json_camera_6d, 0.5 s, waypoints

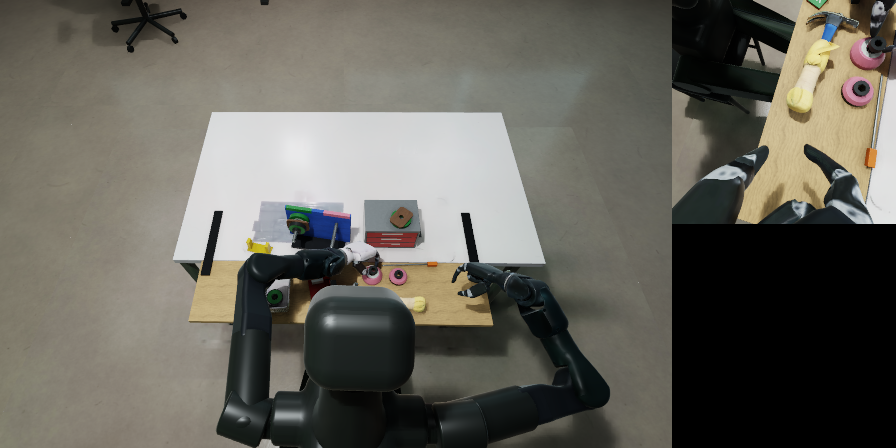R 354 185 1156, -47 59 65, -25 -80 54, 32, tips 8 91 174, 9 141 189, -5 90 119, -23 94 124, -42 95 121. L 123 152 1331, 27 69 68, 66 -64 39, 28, tips -14 110 164, -14 163 173, 1 110 113, 22 112 112, 38 116 113. Camera 1257, -1 -53 -85
{"right": {"position": [0.354, 0.185, 1.156], "rotation": [-0.845, -0.090, -0.527, -0.253, -0.800, 0.543], "gripper": 0.032, "thumb": [0.008, 0.091, 0.174], "index": [0.009, 0.141, 0.189], "middle": [-0.005, 0.090, 0.119], "ring": [-0.023, 0.094, 0.124], "little": [-0.042, 0.095, 0.121]}, "left": {"position": [0.123, 0.152, 1.331], "rotation": [-0.706, -0.338, 0.623, 0.656, -0.645, 0.393], "gripper": 0.028, "thumb": [-0.014, 0.110, 0.164], "index": [-0.014, 0.163, 0.173], "middle": [0.001, 0.110, 0.113], "ring": [0.022, 0.112, 0.112], "little": [0.038, 0.116, 0.113]}}

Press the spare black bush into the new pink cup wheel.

{"right": {"position": [0.354, 0.185, 1.156], "rotation": [-0.846, -0.090, -0.526, -0.253, -0.800, 0.543], "gripper": 0.038, "thumb": [0.008, 0.092, 0.174], "index": [0.009, 0.141, 0.189], "middle": [-0.005, 0.090, 0.119], "ring": [-0.023, 0.094, 0.124], "little": [-0.042, 0.095, 0.121]}, "left": {"position": [0.122, 0.155, 1.336], "rotation": [-0.707, -0.331, 0.625, 0.655, -0.641, 0.401], "gripper": 0.000, "thumb": [-0.014, 0.109, 0.164], "index": [-0.014, 0.163, 0.173], "middle": [0.001, 0.110, 0.113], "ring": [0.022, 0.112, 0.112], "little": [0.038, 0.116, 0.113]}}
